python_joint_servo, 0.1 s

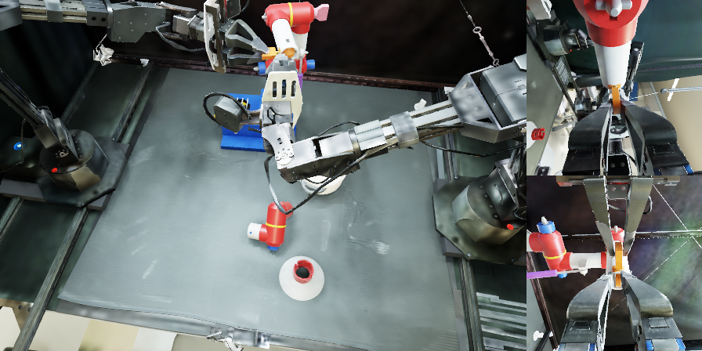R joints 14 19 0 -91 94 21, 102 -4 328, 98 21 5, -4 -2 100, 9. L joints 37 -8 31 -104 54 29, 116 31 333, -26 -96 -3, -3 -2 100, 7. Camera -426 -59 777, 53 9 -84, 15 -99 -2
right.servo_j([0.244, 0.327, 0.000, -1.594, 1.635, 0.360])
right.gripper.move(0.009)
left.servo_j([0.647, -0.132, 0.544, -1.822, 0.940, 0.502])
left.gripper.move(0.007)

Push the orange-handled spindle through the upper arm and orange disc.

right.servo_j([0.240, 0.331, -0.010, -1.591, 1.645, 0.358])
right.gripper.move(0.010)
left.servo_j([0.646, -0.134, 0.544, -1.817, 0.937, 0.498])
left.gripper.move(0.000)
